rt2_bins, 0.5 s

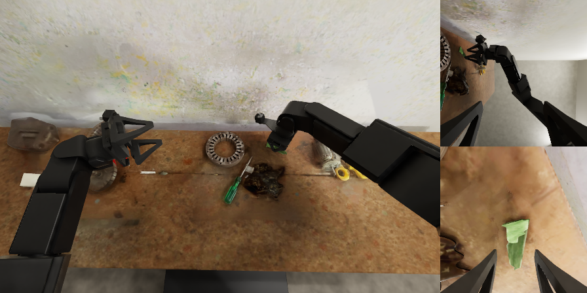R 574 -179 27, 0 0 -100, 82 -57 0, 45. L 467 185 255, 35 -94 0, 0 0 100, 73. Base. Camera 217 27 639, 50 0 -87, 0 -100 0

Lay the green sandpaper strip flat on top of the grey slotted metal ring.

0 128 126 124 129 127 127 139 128 128 128 128 128 128 70 128 128 128
